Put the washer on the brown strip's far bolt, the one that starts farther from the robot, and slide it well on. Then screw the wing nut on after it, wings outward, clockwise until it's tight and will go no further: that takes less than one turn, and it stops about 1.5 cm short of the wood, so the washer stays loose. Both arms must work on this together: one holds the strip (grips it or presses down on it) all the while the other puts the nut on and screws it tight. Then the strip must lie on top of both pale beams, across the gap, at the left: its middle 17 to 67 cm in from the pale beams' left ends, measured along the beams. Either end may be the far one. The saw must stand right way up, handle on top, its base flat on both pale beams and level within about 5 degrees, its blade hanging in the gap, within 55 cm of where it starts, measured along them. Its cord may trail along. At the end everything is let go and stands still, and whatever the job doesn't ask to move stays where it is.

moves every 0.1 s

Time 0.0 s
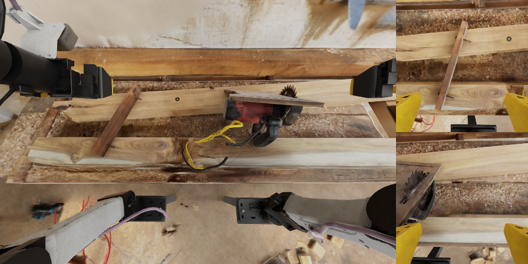C566 R602564306500589546600501500094 L435564305499589545600501499094

R495500487502501500476
R490500473503501500476
R477499463507502498488
R467495459511501497500
R455499463511501498500
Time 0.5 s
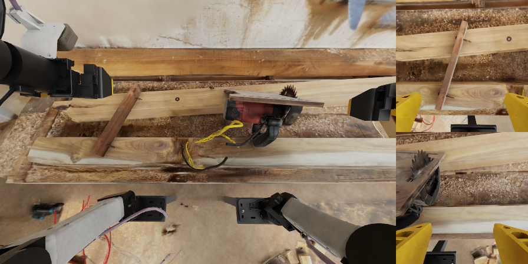C566 R594567293502587549600500497070 L435564305499589545600501499094

R452504468510501499500
R449512476509502500500
R447516481509503501500
R448521484508504502500
R452525484507507502500
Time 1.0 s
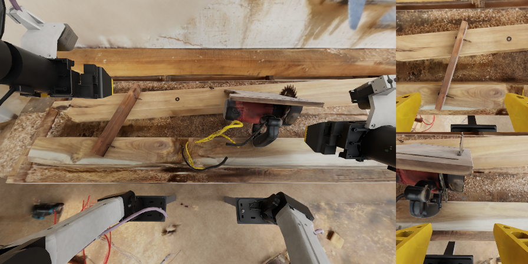C566 R571574283502580560600496502070 L435564305499589545600501499094

R458531487506510503500
R465536490505514503500
R477538494505519502500
R488537499507522501500
R500531505509524501500
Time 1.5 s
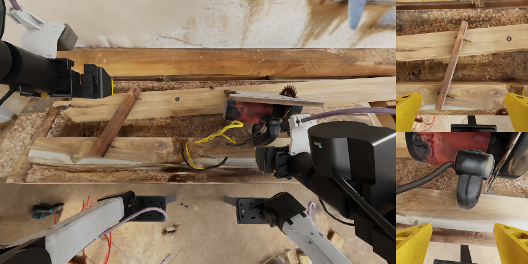C566 R552592279499579562600496507070 L435564305499589545600501499094

R506525507511522502500
R507521508510518502500
R506520507509513502500
R505511506507509501500
R505502503505507501500
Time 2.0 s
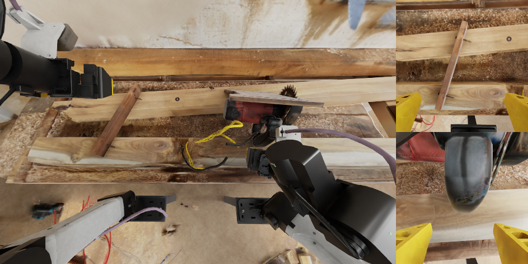C566 R552602281508574567600497492070 L435564305499589545600501499094

R504496503505505501500
R503495503504504501500
R502496503504503501500
R502496502503502501500
R502497502
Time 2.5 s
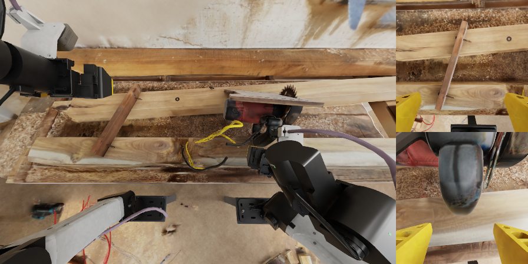C566 R552601281509572568599498489070 L435564305499589545600501499094

R501498501
hold
hold
hold
hold
R501503507504500500491
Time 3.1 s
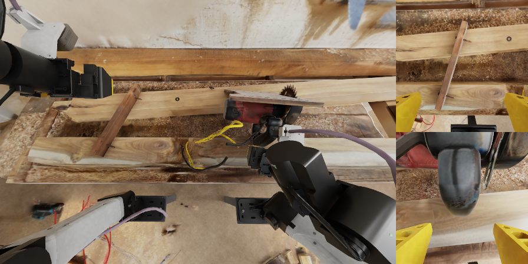C566 R552601282509571570599499489067 L435564305499589545600501499094

R501506515508500499491
R503507510505499497500
R505508509504498495492
R504506511506498496492
R504507511505498496500
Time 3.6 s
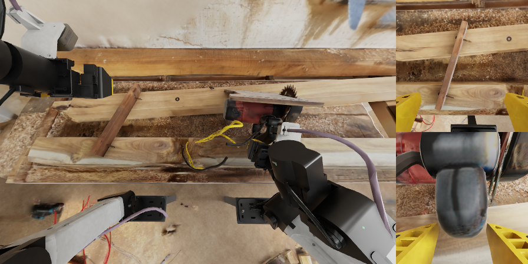C566 R553602288509562578599502488054 L435564305499589545600501499094

R503507506502498495500
R502506505501498496491
R501505506502498497491
R502505507503499497495
R501506506503498497500
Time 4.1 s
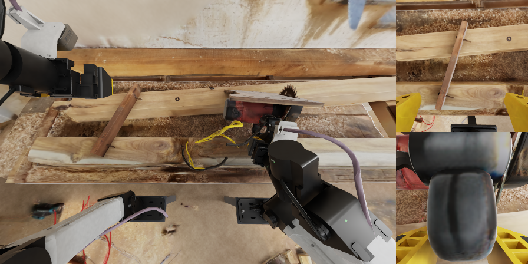C566 R553604291509558581599501488045 L435564305499589545600501499094

R502506506503498497500
R502505505501499497500
R501504502500498497491
R500503500499498498491
R500503500
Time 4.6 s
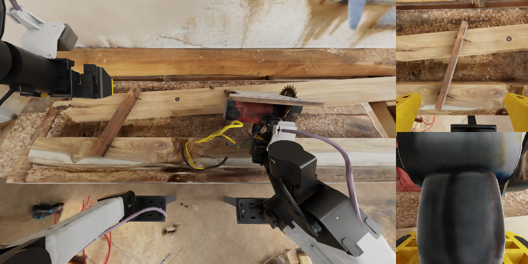C566 R553605292510555583599499488036 L435564305499589545600501499094

R500502500
R500502500
R499502500
R498502500499499500463
R498501500499499500463
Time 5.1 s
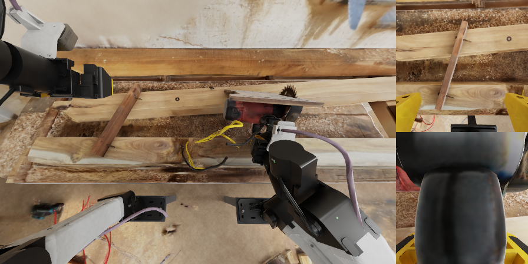C566 R553605293510555583599498489028 L435564305499589545600501499094

R499501500499500500472
R499501500499500500472
R499501500499500500472
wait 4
R500493502502500499490
R501484504505500499490
R503478505506500501490
R504473506507500503490
R506469507507499507490
R509465507507500510490
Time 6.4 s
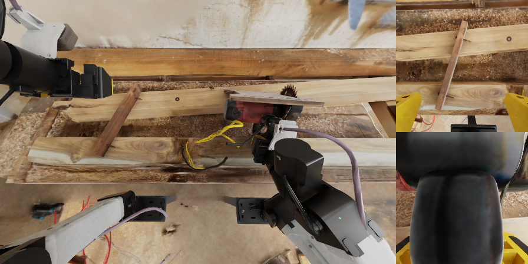C566 R554605293507557582600500492028 L435564305499589545600501499094

R510461506507500514490
R509457506508502518490
R508454507509504522490
R507451508510506526490
R507448510511508528490
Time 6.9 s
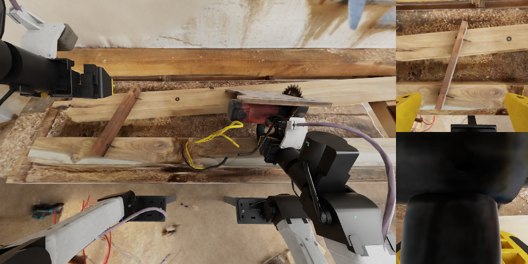C566 R558605292497564577600509497029 L435564305499589545600501499094

R508445512513509528490
R509443513514510527490
R510441513514511527490
R511438514514512526490
R512438514514512526490
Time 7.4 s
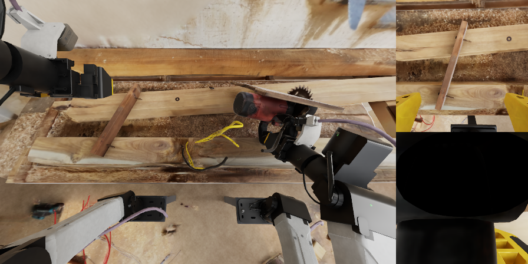C566 R561603293485564575595531493029 L435564305499589545600501499094

R514438514514513525490
R516439514514513524490
R517439514513514523490
R519440515513514522490
R520441515512514521490
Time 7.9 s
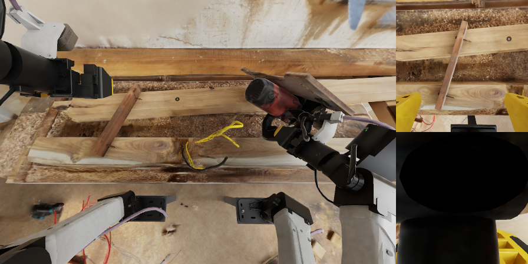C566 R565598295475558578583554486029 L435564305499589545600501499094

R521442514512514521490
R522444514511514520490
R523445513511515519490
R525446514510515518490
R527448514509515517490
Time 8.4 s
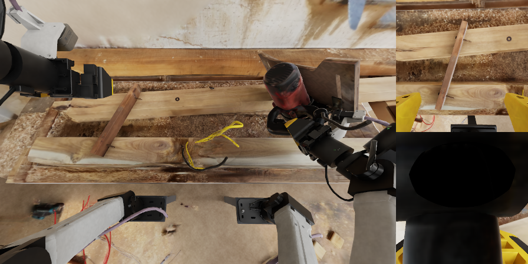C566 R569593297469550581565573480029 L435564305499589545600501499094

R529450513509516516490
R530452513508516515490
R530456512507516514490
R529459511505516514490
R530462510504516512490
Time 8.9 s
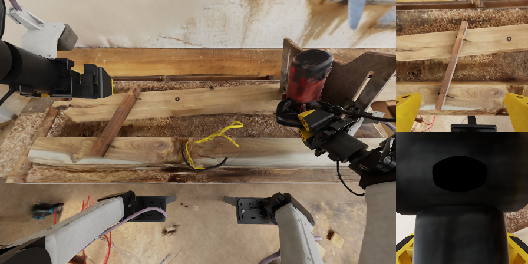C566 R574587301467539586538589474029 L435564305499589545600501499094

R531464510504516511490
R533467509503516509490
R533470509501515508490
R534473508500515507490
R535476508500515506490
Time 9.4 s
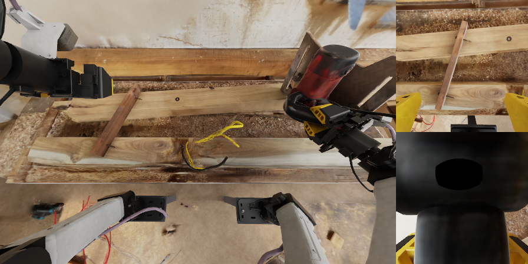C566 R580583303466530589506595470029 L435564305499589545600501499094

R535478508499515506490
R535480508498515506490
R535483507497515506490
R534485506496515506490
R534487506496515505490
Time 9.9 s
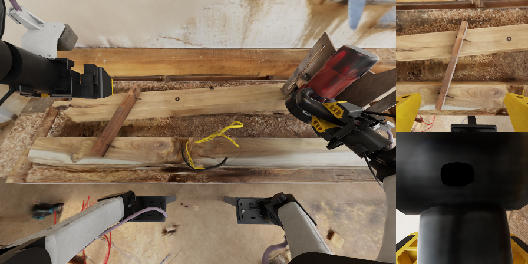C566 R586581304467524591481593469030 L435564305499589545600501499094

R534489506495516505490
R534492505494516506490
R534494505493516507490
R534496504492516508490
R534499504491516508490
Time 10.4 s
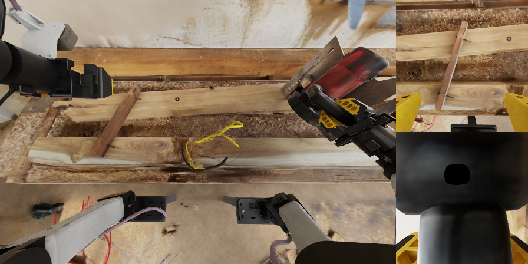C566 R591579305468519593459586468030 L435564305499589545600501499094

R534501504489517509490
R534502504488517509490
R533501506487516508490
R531500508487515507490
R527498509486513506490
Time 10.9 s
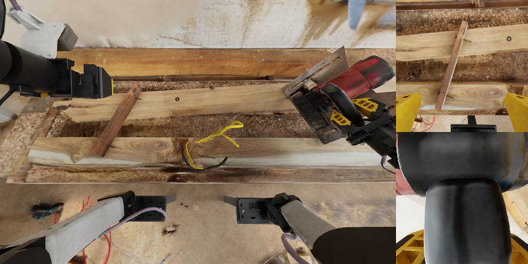C566 R601581306476524594435568466032 L435564305499589545600501499094

R520496510487511506490
R514494511490507505490
R508494510491505506490
R502494510494501509490
R498495509496498509490
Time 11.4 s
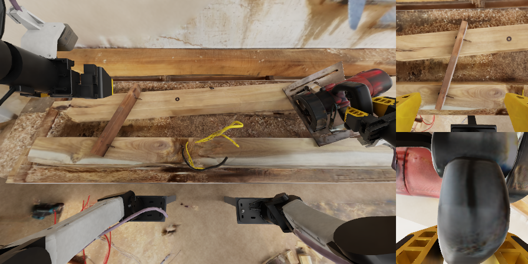C566 R612582308488536592419550469031 L435564305499589545600501499094

R497496509498497509490
R495496509499495510490
R493497508500494510490
R492497508502492510490
R491496508504491508490
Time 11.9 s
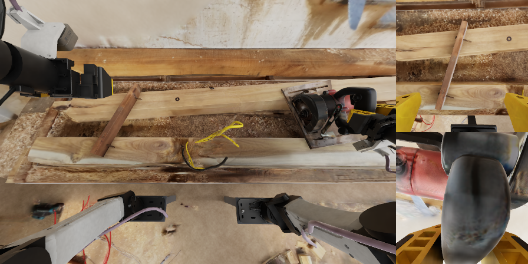C566 R619588307488545588404517478032 L435564305499589545600501499094

R492494510506489505490
R494493511507489503490
R496497511506490505490
R498500511504492505490
R498500510503493501490
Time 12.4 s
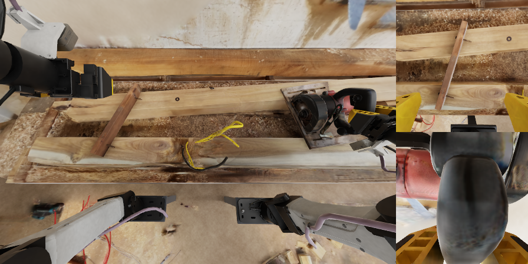C566 R619589308479542589403505475031 L435564305499589545600501499094

R499502509502495501490
R500505508501496502490
R502507508500496504490
R504509508499497504490
R505511507498497504490
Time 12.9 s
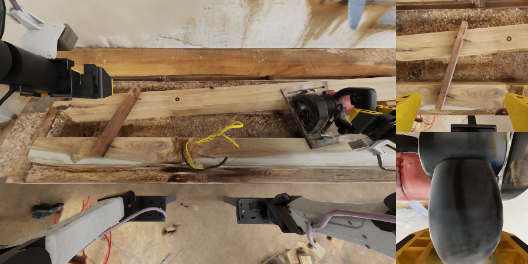C566 R620589308475538589403498474030 L435564305499589545600501499094

R503511507498497501490
R502510506498498499490
R502510506498498499490
R502511506497498499490
R502511505497498499490
R502511505497498499490
R502511505497498499490
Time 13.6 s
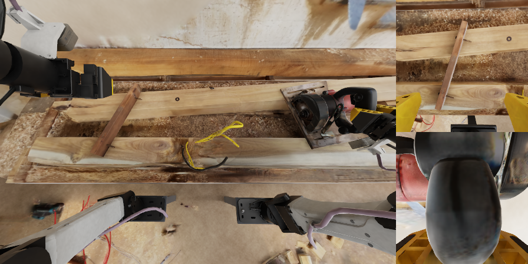C566 R620589309474538589404497473029 L435564305499589545600501499094

R502511505497498499490
R502511505497499499490
R502511505497499499490
R501511505497499499490
R501508504498499499514
R500506502499499500506
R500503501499500500539
R497495499501500500531
R499484489502500500516
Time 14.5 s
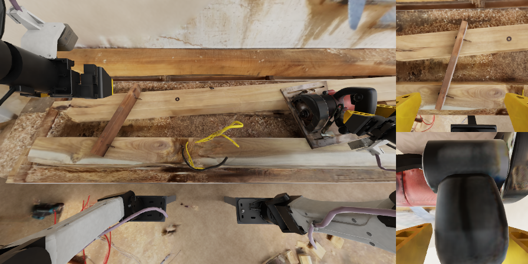C566 R621591309474539588404495474069 L435564305499589545600501499094

R502475479
R504455481503498496500
R508439488506497489500
R494444498507490484490
R480455503505485481490
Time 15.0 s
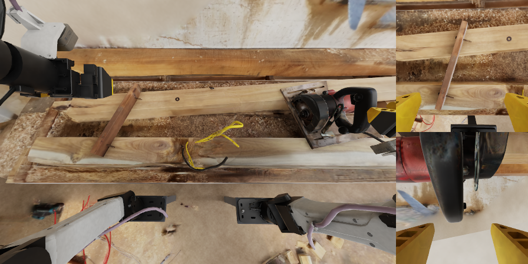C566 R619577302471541586404492472064 L435564305499589545600501499094

R462469511504476475477
R448478517502469469482
R437484520502464465482
R435485517503463463490
R434485515505463463495
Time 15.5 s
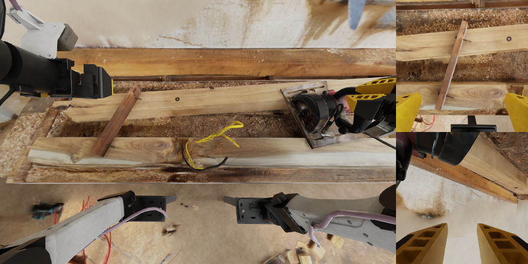C566 R596571310452554569428520433032 L435564305499589545600501499094

R435487514506464465500
R437491513506464467500
R438493512507464468500
R441495513509464469500
R442496513511463469500 L500501500
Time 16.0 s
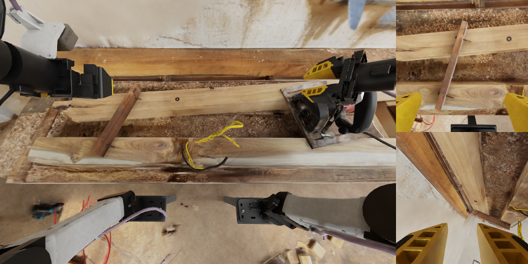C566 R567572316444571544483542411032 L435564305499589545600501499094

R444498513512463471500 L499505502500501500500
R445501515512463472500 L498509503
R447507517513463473500 L498516506499504500494
R447513519512463474500 L498520508499506500494
R448516518513462475500 L496526510499507499490
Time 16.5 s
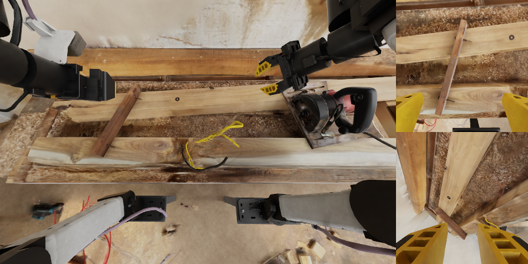C566 R541576322451583525544549424032 L434569307500590544600502496087

R448516519514461476500 L494531511499508499493
R448518520515461477500 L495535512498509499490
R448519521516460477500 L496537512498510499493
R448521521517460478500 L495537513498510499490
R447522522517459479500 L495537512498510498493
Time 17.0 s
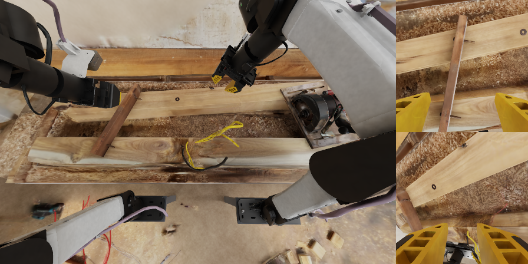C566 R516586329463592514586539468032 L431583313504590543599502486071

R447524522518458480500 L495537512498510498491
R446525523518458481500 L496538512498510498493
R446526522518457481500 L496538512498510498490
R445527523518457482500 L495538512498510498493
R445528523518457482500 L495537512498510498490
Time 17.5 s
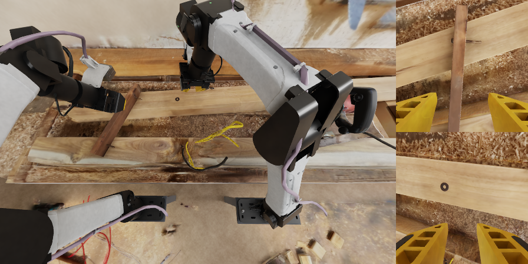C566 R491600337476596515595519526032 L428598319509591540597501475055

R445529522518457482500 L495537512498510498493
R461533516514466486500 L498526507499507498500
R476536510511475490500 L500514502500505498500
R491521506507486494500 L501504499501503499500
R501511500503493494500 L501502500
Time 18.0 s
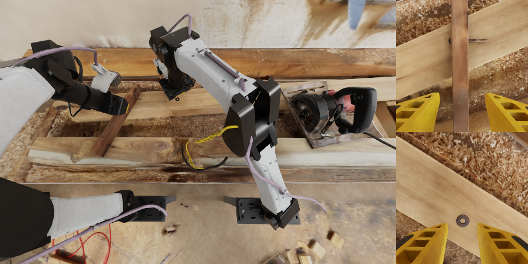C566 R477614342482596521581502559032 L427605321512592538595501469051

R501502500502496497500 L500502499
R500501499501497498500
hold
hold
hold
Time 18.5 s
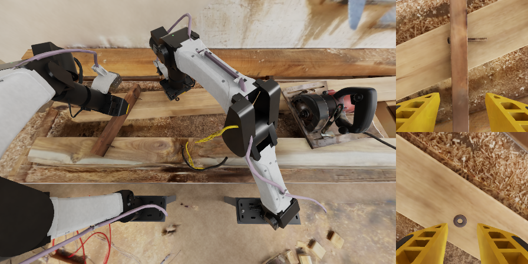C566 R478614342483596522580500561032 L427606321513592538595500468051

R498500499
R498500499
R498500499
hold
hold
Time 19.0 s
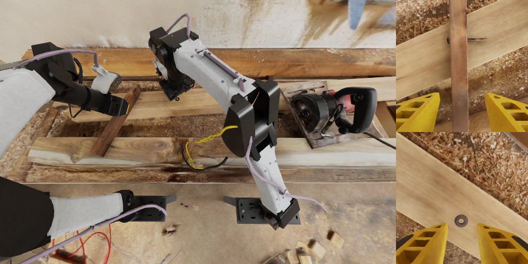C566 R478614342484596522579500561032 L427606321513592538595500468051

hold
hold
hold
R499498501
R499498501
hold
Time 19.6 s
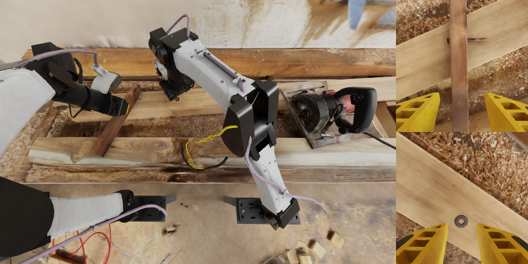C566 R478614342484596522579500561032 L427606321513592538595500468051

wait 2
R500501498 L501506503
R501503496 L501513506
R501508496500500500495 L502519506499499499500
R503510494500500500495 L504524506497499499500
R502505496 L505525505496499498500
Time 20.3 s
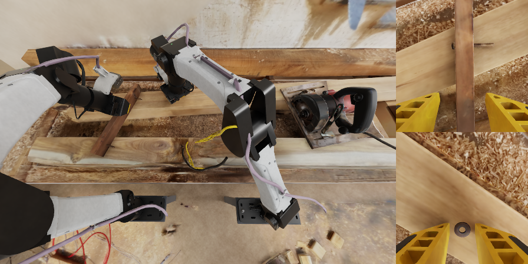C566 R477619341484596521579500562028 L426608323512590542595503468051

R503500496 L505526504495499498500
R503501495 L505522503495499499490
R503502495 L506519503496499499490
R504504495 L506515502496499499495
R504505495 L505513500496499499500
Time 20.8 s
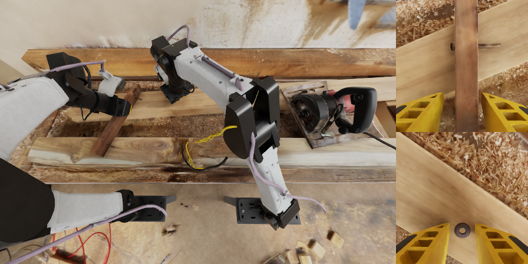C566 R477619342483596523579499562027 L427613325512590542595501469041

R504505495 L504512500496500499500
R504505495 L504511500496500499500
R504505495 L504511500496500499500
R504505495 L504511500496500499500
R504505495 L504508500497500500500
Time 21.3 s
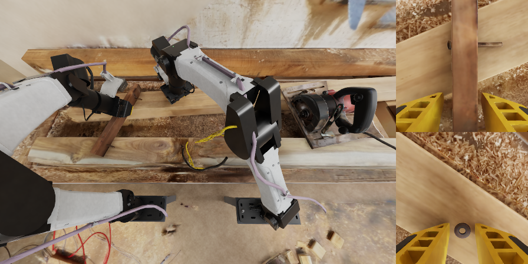C566 R477619342482596524579499562027 L427615325513591540595500469041

R504505495 L502504500
R504505495497501498500
R503505496
R502504498
R501504498
